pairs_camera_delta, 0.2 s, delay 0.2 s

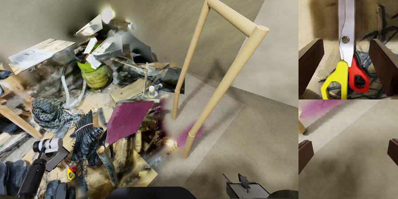R 418 387 716, 1 -10 99, 100 0 -1, 74. L -565 429 942, -1 65 76, 56 -62 54, 42. Base. Camera 1024, -1 -66 -75

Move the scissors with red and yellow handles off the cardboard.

R: position x=+0 y=+0 z=+0 rotation rx=+0.0 ry=+0.0 rz=-0.1 | L: position x=-1 y=+14 z=+15 rotation rx=-0.1 ry=+0.1 rz=+0.0 grip=-1 | base forward=+0 left=+0 turn_left=+0.0
